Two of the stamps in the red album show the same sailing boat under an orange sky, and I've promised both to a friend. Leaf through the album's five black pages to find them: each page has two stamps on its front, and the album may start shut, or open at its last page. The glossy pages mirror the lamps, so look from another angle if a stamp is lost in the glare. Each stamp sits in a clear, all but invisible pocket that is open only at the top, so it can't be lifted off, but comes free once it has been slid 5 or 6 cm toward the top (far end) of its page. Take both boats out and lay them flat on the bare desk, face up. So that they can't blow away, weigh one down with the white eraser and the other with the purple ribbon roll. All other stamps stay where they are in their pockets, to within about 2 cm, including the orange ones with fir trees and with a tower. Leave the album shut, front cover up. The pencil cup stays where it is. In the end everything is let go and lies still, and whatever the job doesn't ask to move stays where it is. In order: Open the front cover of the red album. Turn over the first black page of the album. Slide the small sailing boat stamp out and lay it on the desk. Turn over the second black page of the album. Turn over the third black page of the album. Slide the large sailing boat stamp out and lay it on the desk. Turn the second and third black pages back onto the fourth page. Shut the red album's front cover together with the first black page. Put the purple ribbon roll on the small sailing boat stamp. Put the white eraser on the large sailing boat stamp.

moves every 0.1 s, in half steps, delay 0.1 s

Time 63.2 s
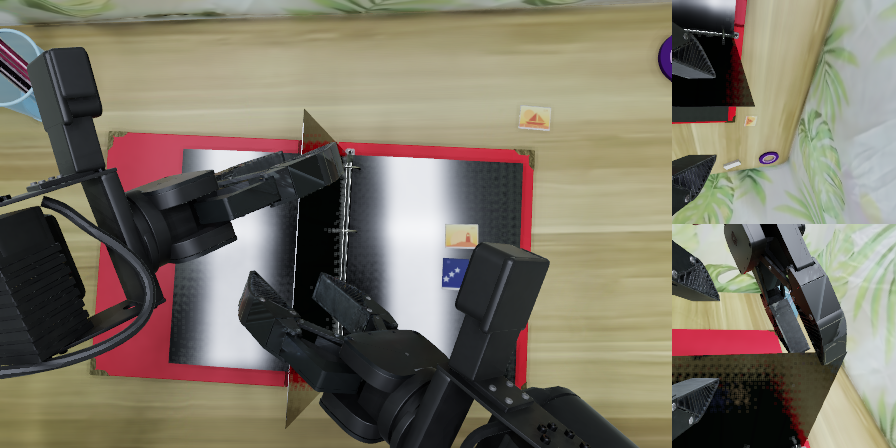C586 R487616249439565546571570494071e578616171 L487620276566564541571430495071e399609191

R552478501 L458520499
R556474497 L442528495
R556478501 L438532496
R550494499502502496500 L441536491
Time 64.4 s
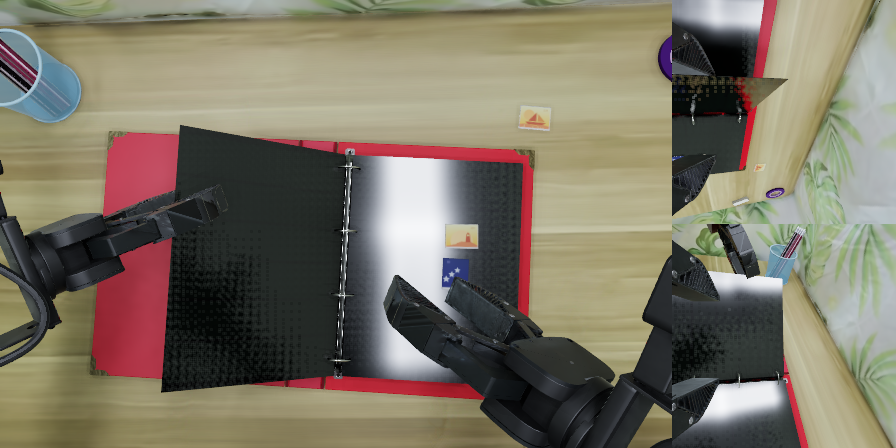C586 R515623247446570547578563496071e602599159 L457644268566564541571430495071e391604171

R530530496498502494500e494496474 L475538483
R526526498498502496500 L477538483
R534534498500500494500 L473550480
R544544497498500492500 L464562474
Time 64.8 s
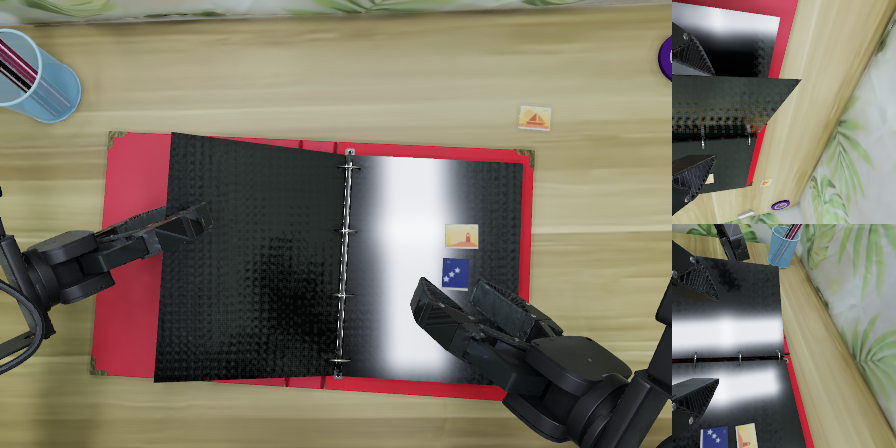C586 R521630247449572547580560495071e603596153 L451653265565564541571430495071e392604166

R548548495497502490500 L474564473
R552550497499502490500 L482570475
R540542494498500492500 L491558479
R536548494498500492500 L485536481
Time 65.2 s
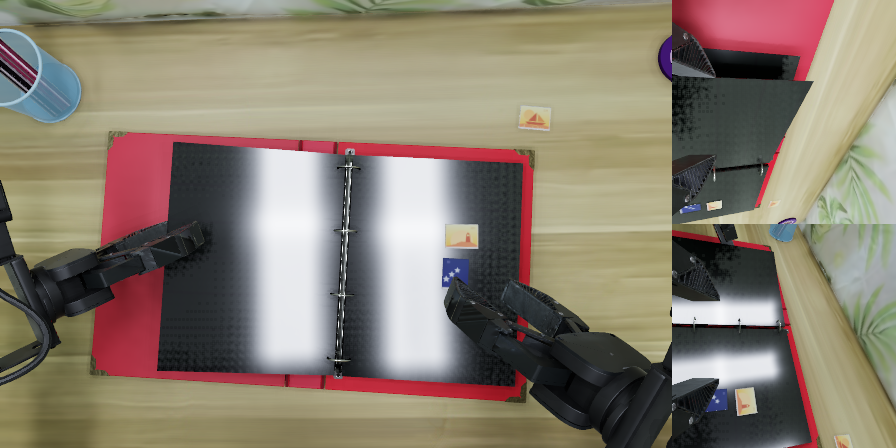C586 R529638246454576546584555494071e604594149 L447664261565564541571430495071e393604162

R536556494500500492500e486500475 L475520485
R528546492e485502477 L475514489
R517548491498502496500 L483508489499498514500
R515558489 L489504485501500524500
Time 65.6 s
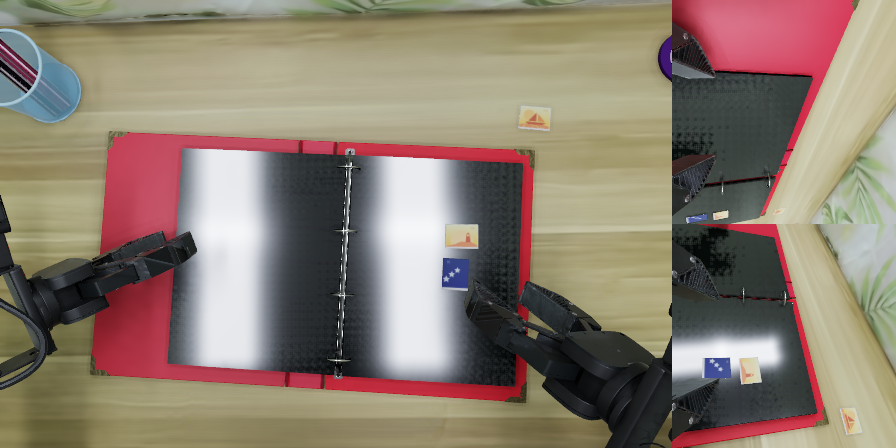C586 R536648246458578547587550494071e602593145 L443667259562567541574433497071e392602160

R509554485498500498500 L499496486503502520500
R509546485498500496500 L497500488501500518500
R505538490 L497500490501500514500
R503534490 L499498490501500512500
